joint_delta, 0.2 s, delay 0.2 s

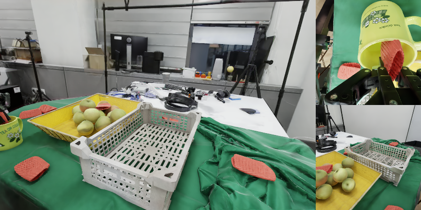R joints 51 29 9 -117 -31 118 155, 314 375 103, 15 -51 -85, 95 30 -1, 15. Camera 93 -297 357, 86 38 -34, 42 -91 5

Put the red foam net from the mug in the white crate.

R484394481533575379381485
